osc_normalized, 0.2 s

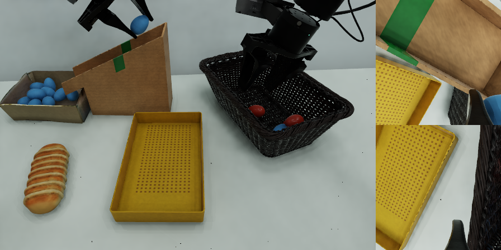R 436 -99 151, 2 38 -93, 41 -85 -34, 53. L 542 114 218, 27 -50 -83, 47 -68 56, 37. Camera 29 13 416, 75 2 -66, 1 -100 -2

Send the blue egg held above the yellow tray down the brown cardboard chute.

[0.017, -0.085, -0.062, -0.081, 0.028, 0.020, -0.09, 0.049, 0.000, -0.044, 0.080, -0.047, -0.050, 1.00]
